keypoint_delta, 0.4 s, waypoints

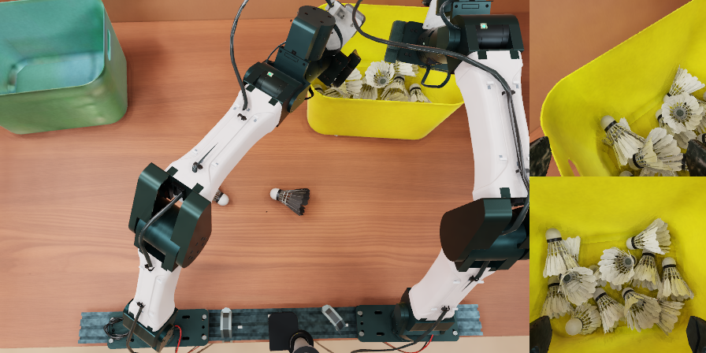R 270 653 464, 0 85 53, 98 10 -15, 80. L 127 662 493, 49 49 72, 75 18 -63, 80. Camera 908, -1 95 32, 100 1 0

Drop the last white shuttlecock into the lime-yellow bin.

R524482397513492516506481523 L378459386483523498465547478
